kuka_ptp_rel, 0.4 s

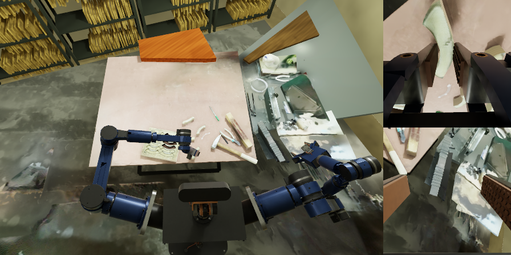R joints 89 -64 -147 89 140 -21, 244 -505 348, 59 -1 -81, 49 -80 36, 74. L joints 0 79 -86 108 -63 -66, 361 9 46, 29 -18 -94, 50 87 -2, 17. Camera -123 43 1332, 46 -1 -89, -4 -100 0

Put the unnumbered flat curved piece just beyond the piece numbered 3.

L: PTP_REL {A1 -2.35, A2 -1.03, A3 -0.98, A4 -2.40, A5 -0.58, A6 0.29}
L: GRIP(0.0)
